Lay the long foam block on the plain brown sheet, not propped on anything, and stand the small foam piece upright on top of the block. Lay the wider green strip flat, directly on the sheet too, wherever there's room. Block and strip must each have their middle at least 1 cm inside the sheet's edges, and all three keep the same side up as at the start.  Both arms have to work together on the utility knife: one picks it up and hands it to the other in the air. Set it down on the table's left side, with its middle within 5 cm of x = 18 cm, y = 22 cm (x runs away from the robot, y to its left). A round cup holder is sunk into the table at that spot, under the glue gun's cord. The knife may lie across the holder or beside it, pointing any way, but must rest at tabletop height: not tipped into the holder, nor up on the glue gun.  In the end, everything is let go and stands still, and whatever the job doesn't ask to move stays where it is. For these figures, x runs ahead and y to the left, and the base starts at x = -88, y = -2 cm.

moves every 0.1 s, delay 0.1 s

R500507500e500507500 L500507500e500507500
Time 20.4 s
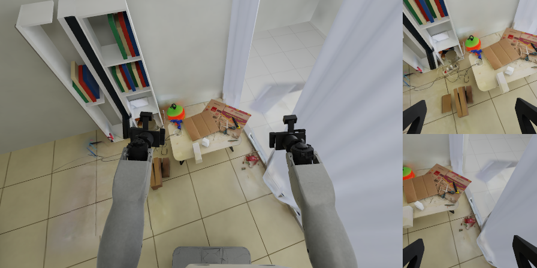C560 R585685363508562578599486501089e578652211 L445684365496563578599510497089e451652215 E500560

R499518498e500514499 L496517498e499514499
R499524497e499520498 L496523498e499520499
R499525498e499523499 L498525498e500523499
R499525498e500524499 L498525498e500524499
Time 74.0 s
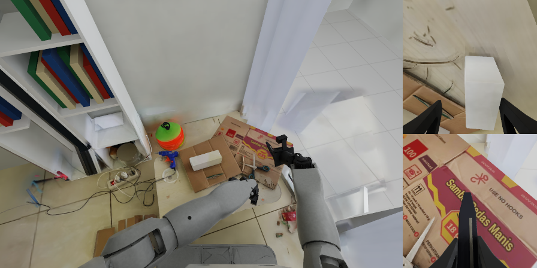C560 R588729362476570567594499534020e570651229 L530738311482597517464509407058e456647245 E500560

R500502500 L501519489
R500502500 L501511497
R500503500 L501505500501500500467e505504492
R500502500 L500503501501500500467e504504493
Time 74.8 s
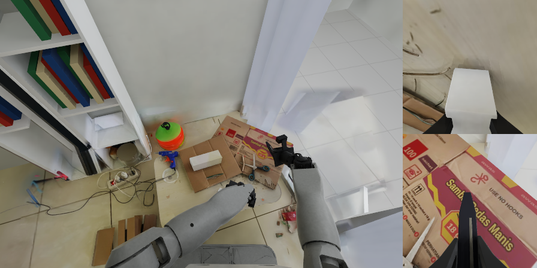C560 R588729362476570567594499534020e570651229 L529744310482597519464511408024e459649239 E500560

R500502500 L500503498
L500503498
R500502500 L500503498
R500502500 L500503498
R500503500 L501503498
R500503499 L501503498
R500502500 L500503498
R501502500 L501493498498499496500
R501502500 L501483498497497492500
R500502500 L500466498496495486500
R500502500 L495455501495493483500
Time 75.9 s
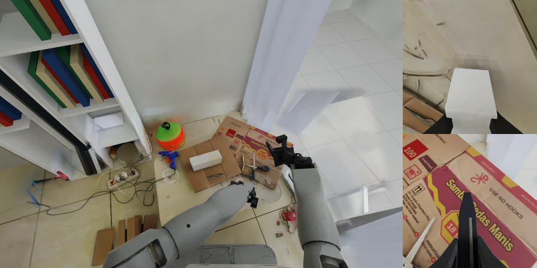C560 R588729362476570567594499534020e570651229 L532739308490598514467510406024e456649237 E500560

R500502500 L491452506494491479500e470504477
R500502501 L490455509494489475500e476504473
R500502501 L488470513494488473500
R500502500 L485483517494488474500
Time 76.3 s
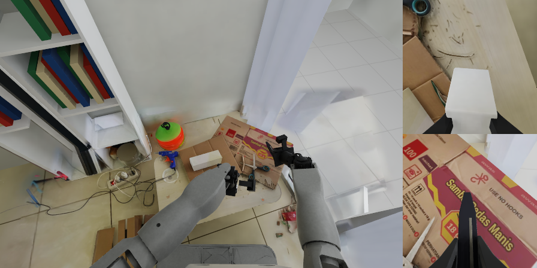C560 R588729362476570567594499534020e570651229 L530715315528596507487511401024e446650230 E500560

R500502500 L480496523495487474500
R500503500 L480499528497487473500
R500503500 L480502529498487473500
R501502500 L483502529499488473500
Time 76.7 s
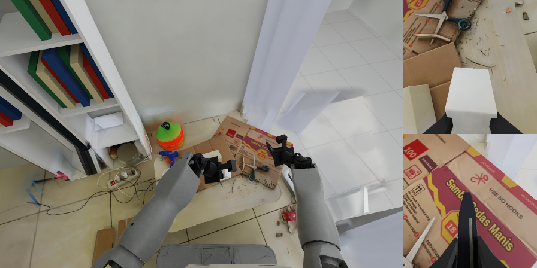C560 R588729362476570567594499534020e570651229 L521712327558581510507507400024e444651225 E500560

R501502500 L486501529501488472500
R500502500 L485500531502487472500
R500502500 L484501531504488473500
R500502500 L483501532506488474500
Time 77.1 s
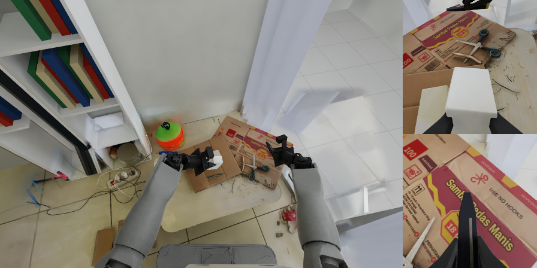C560 R588729362476570567594499534020e570651229 L513710341585546526528503404024e449651226 E500560

R500503500 L486501528506490479500
R500503500 L490498527506492482500
R500502500 L494497521505494487500
L497497517504496490500
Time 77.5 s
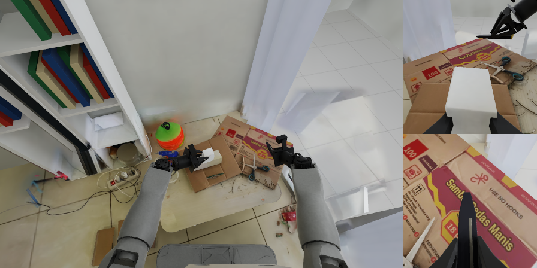C560 R588729362476570567594499534020e570651229 L507710351589520540541500409024e454651231 E500560

R500502500 L499500508502498495500
R501502500 L500501503
R501502500 L500503500
R500502500 L500502500
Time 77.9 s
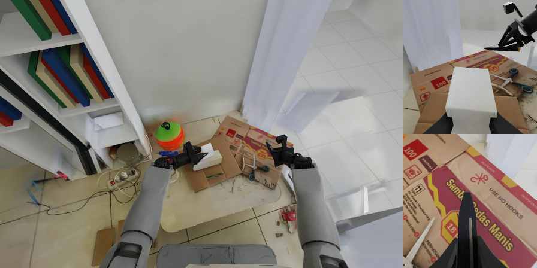C560 R588729362476570567594499534020e570651229 L506709353589515542543500409024e456650234 E500560

R500503500 L499502501
R500503500 L500503500
R500502500 L500502500
L500502500
R500502500 L500502500
R500503500 L500503500
R500502500 L500503500
L500502501
R500502500
R500503500 L499511500
R500502500 L499521500
L499524499
R500502500 L500519501
R500502500 L500512502
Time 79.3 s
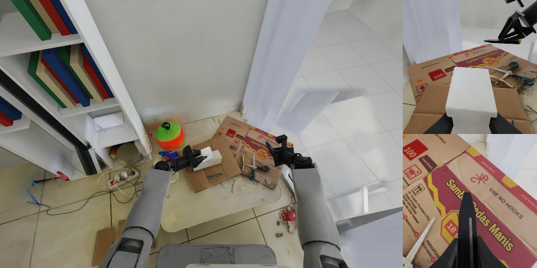C560 R588729362476570567594499534020e570651229 L505718351589516542543499410024e457650237 E500560

R500502500 L501508503
R501502500 L501504502
R500503500 L501501502
R500502500 L500502501500500500533
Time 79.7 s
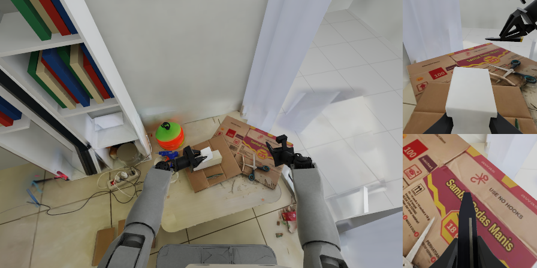C560 R588729362476570567594499534020e570651229 L506718353589515542543500410024e457649240 E500560

L500503501500500501533
R500502500 L500503500500500501519
R500503500
R500502500
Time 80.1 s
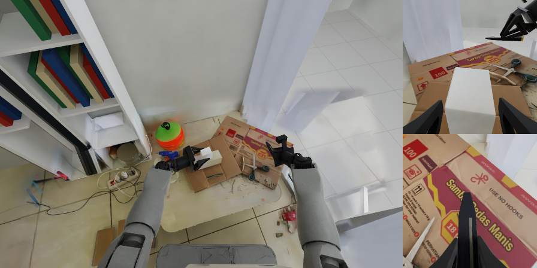C560 R588729362476570567594499534020e570651228 L506718353589515542543500410056e457649239 E500560

hold
R500502500
R500502500
R500502500
R500502500
R500502500
R500503500
R500503500
R500502500
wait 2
R500502500
R489501494500495500490 L495496497
R479500487500490500490 L490490495
R464500477500483500490 L481481491
R457500469500478500490 L471479485
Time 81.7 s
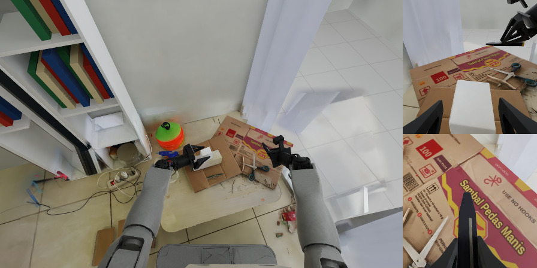C560 R581728359469570565590500543020e571652226 L505713353589515542542501409056e456650236 E500560

R454500466500475499490 L468481474498504504500
R455499466500475499490 L472483467497508507500
R455497467500475499490 L481489462496512512500
R454497468501475499490 L488496459495514516500
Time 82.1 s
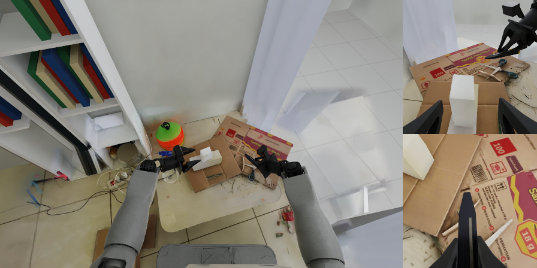C560 R560727345448570549570501572020e575652217 L494705344591522535536501407056e446651225 E500560

R453497469501474499490 L498503457495517517487
R453497468501474499490 L502508458496518518487
R454496470501475499490 L507513464498516517493
R454496471501475500490 L508515468499514515500
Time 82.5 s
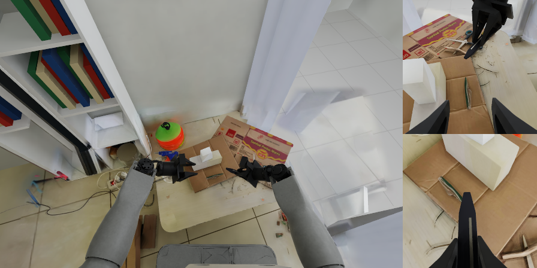C560 R536726329433570524534501594020e578652214 L494707325586549510510501401042e435649217 E500560

R458497474501478500490 L513517477499510510500
R463496480501481499490 L516518484499507506500
R474496487501486499490 L515515494500503503500
R482497492501489500490 L513514498
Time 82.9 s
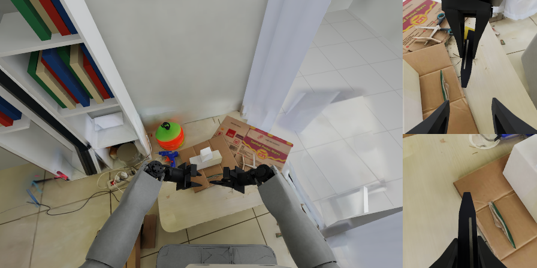C560 R520725319429570505508501600020e579652215 L500712317581558500499501400042e433649216 E500560

R493499498501495500490 L507506502
L502502503
R502502501 L500501502
R501502500
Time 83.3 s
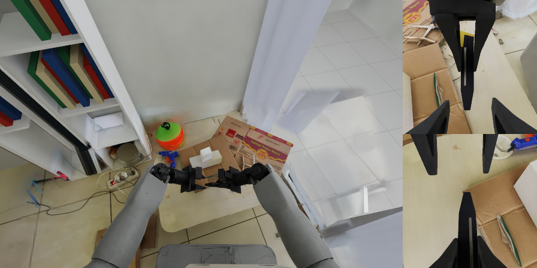C560 R517724317429570500501501600020e579652216 L503715316581559499498500400042e435649217 E500560

R501502500
R501502501
R501502501
R501502501
R502502500 L499502501
R502502500
R501502500
R500502501
R500501501
hold
L505507501
L510513501
R500502500 L514518501500499500500
R500502500 L519519500
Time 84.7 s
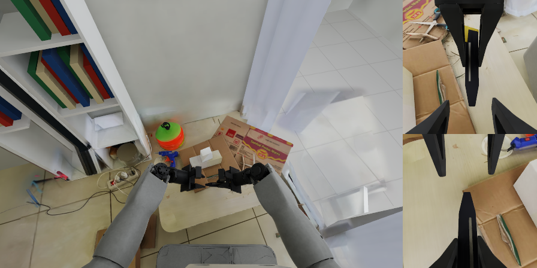C560 R517724317429570501501500600020e579652216 L503718318581559500500501400042e436650218 E500560

R501502500 L518516499
R501502501 L514513500
R500502500 L508509501
R500502500 L506507501
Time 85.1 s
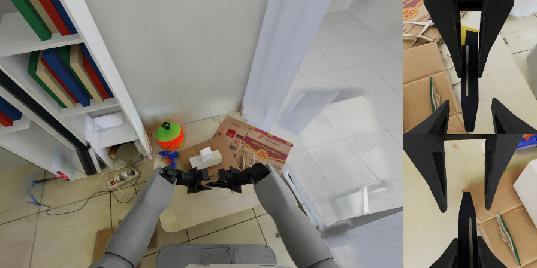C560 R517724317429570501501500600020e579652216 L510723317581559500500500400042e440650220 E500560

R500502500 L504505500
R500502500 L502504500
R500503500 L501502500500500499465
R500502500 L501502499500500499465
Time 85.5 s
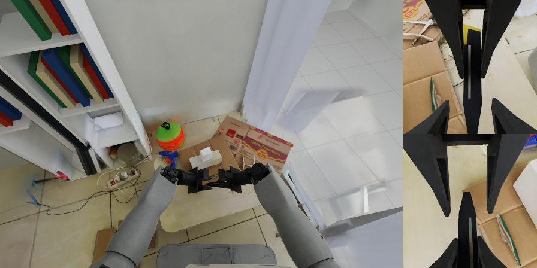C560 R517724317429570501501500600020e579652216 L510724318581559500500501400035e441651220 E500560

R500502500 L502502499500500500480
R500502500 L502502499500500500491
R500502500 L502503499500500500491
R500503500 L502503499500500500491
R500502500 L502502499
R500502500 L502502499
R500503499 L502502499
R500503499 L501503499
R500503500 L501503499
R500502500 L501502500
R500502500 L501502500
R500503500 L501502500
R500502500 L501502500
R500503499 L501502500
R500503499 L501503500
R500502500 L501503500
R500503500 L501502500
R500503500
R500502500 L500502500
R499502499500500500540 L500502500
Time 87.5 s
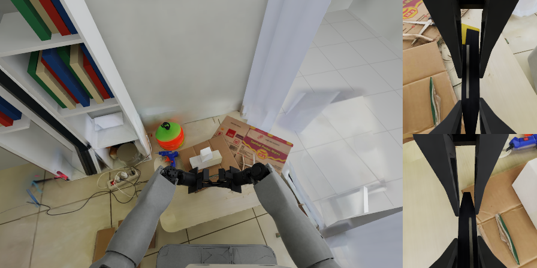C560 R517724318429570501502500600020e579652216 L510724318581559500500501400017e441651220 E500560

R499503499500500500540 L500502500
R500503500500500500532 L500502499
R500502501500500500511 L500502499
R504496500 L490505500499497500490
